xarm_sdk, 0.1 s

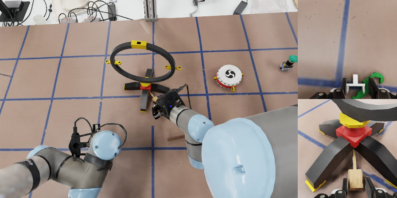R 514 -28 24, 59 45 -67, 59 -81 -1, 32. L 340 240 25, 19 45 -87, 96 8 25, 38. Camera 188 -38 806, 40 6 -92, 0 -100 -7
right.set_servo_cartesian([513.7, -28.0, 23.5, -178.8, -47.9, 35.4])
right.set_gripper_position(310)
left.set_servo_cartesian([339.6, 240.5, 24.6, 163.7, -24.6, 101.7])
left.set_gripper_position(367)

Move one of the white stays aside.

right.set_servo_cartesian([499.6, -38.3, 19.6, -178.7, -47.8, 35.4])
right.set_gripper_position(281)
left.set_servo_cartesian([340.3, 243.2, 21.2, 163.7, -24.6, 101.8])
left.set_gripper_position(369)
